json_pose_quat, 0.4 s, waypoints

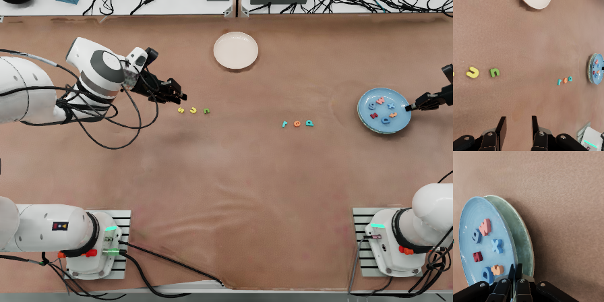R 455 -673 49, -1 67 -74, -2 -75 -67, 5. L 434 214 193, 0 -69 -72, 0 -72 69, 35. Camera -36 52 1027, 32 1 -95, -1 -100 -1
{"right": {"position": [0.455, -0.673, 0.049], "rotation": [0.357, -0.934, 0.005, 0.009], "gripper": 0.005}, "left": {"position": [0.434, 0.214, 0.193], "rotation": [0.372, 0.928, 0.000, -0.001], "gripper": 0.035}}

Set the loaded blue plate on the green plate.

{"right": {"position": [0.460, -0.671, 0.042], "rotation": [0.359, -0.933, 0.006, -0.001], "gripper": 0.016}, "left": {"position": [0.434, 0.214, 0.192], "rotation": [0.372, 0.928, 0.000, -0.002]}}
